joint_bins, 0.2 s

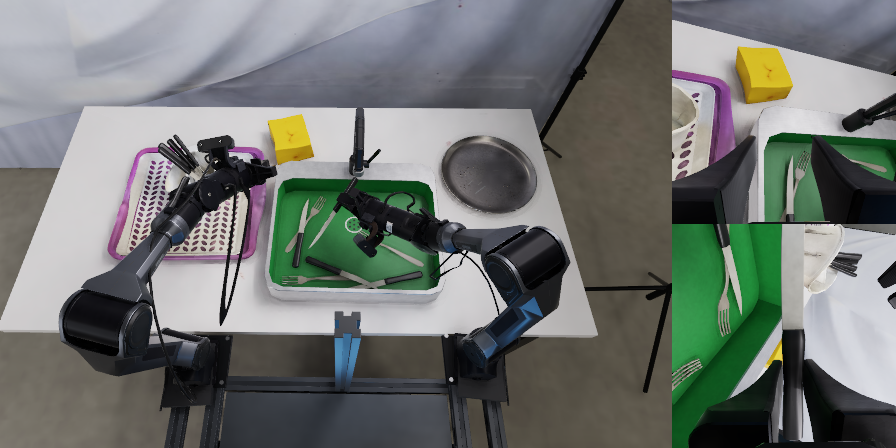R joints 37 96 -35 -32 -38 -85, 325 -27 154, 59 72 -36, 2 44 90, 15. L joints -17 79 -50 -30 16 9, 376 171 225, 73 -32 -60, -13 -93 34, 42. Camera -170 3 974, 47 -1 -88, -2 -100 0

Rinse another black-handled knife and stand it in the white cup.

136 130 121 122 129 110 0 125 128 115 130 157 130 106
